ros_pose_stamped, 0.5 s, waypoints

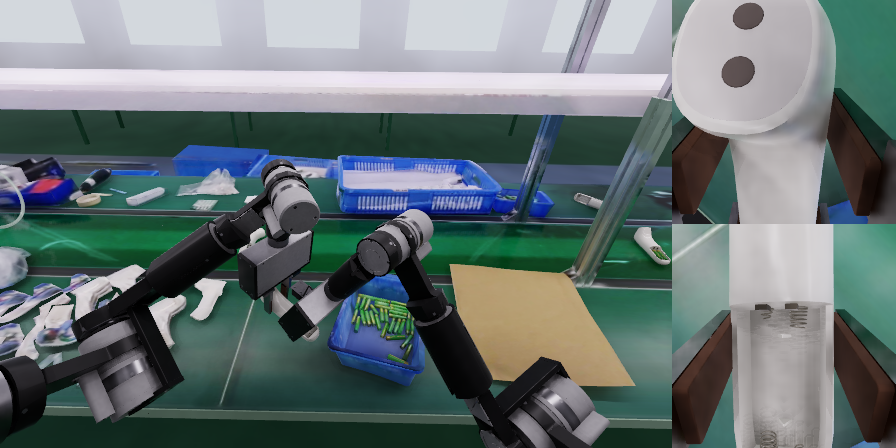R 569 69 105, 35 43 -83, 78 -63 0, 35. L 610 119 116, 9 12 -99, 78 -62 0, 36. Base. Camera 129 -2 601, 85 0 -52, 1 -100 2
right_pose: {position: {x: 0.5694, y: 0.0687, z: 0.1048}, orientation: {x: -0.865, y: -0.411, z: -0.261, w: 0.125}}
right_gripper: {position: 0.0348}
left_pose: {position: {x: 0.6098, y: 0.1188, z: 0.1162}, orientation: {x: -0.898, y: -0.433, z: -0.067, w: 0.032}}
left_gripper: {position: 0.0361}
base: {forward: 0.0000, left: 0.0000, turn_left: 0.000}

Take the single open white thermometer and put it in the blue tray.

right_pose: {position: {x: 0.5694, y: 0.0687, z: 0.1048}, orientation: {x: -0.865, y: -0.408, z: -0.265, w: 0.124}}
right_gripper: {position: 0.0184}
left_pose: {position: {x: 0.6100, y: 0.1191, z: 0.1167}, orientation: {x: -0.899, y: -0.431, z: -0.068, w: 0.033}}
left_gripper: {position: 0.0601}
base: {forward: 0.0000, left: -0.0002, turn_left: 0.000}
